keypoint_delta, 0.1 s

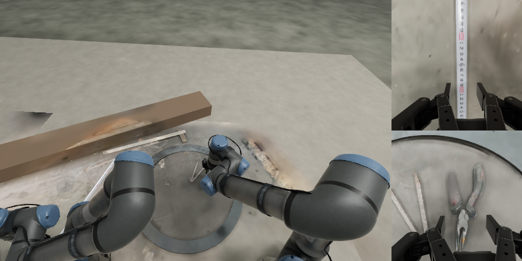R 122 922 478, 0 100 0, 76 0 -65, 61. L -611 926 155, 0 100 0, 95 0 -30, 40. Camera 977, 2 75 66, 100 -3 0

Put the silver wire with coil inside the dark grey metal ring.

R493496541496499503502499496 L500500500496500501504500499
